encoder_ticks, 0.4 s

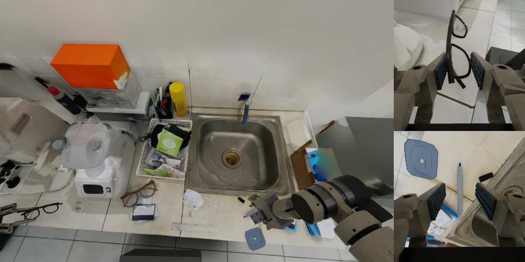R joints 2 59 141 56 -65 61 -101, 466 -438 74, 1 -1 -100, 87 49 0, 43. L joints -103 -48 101 -99 -88 74 60, 444 391 47, 23 -76 -61, -95 -30 0, 31. Camera 441 -234 729, 47 2 -88, 2 -100 -1
2075,2718,3653,2689,1304,2739,899,43,872,1499,3201,922,1042,2889,2726,31

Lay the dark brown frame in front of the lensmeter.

2075,2718,3653,2689,1304,2739,898,41,875,1509,3181,948,1026,2898,2749,20
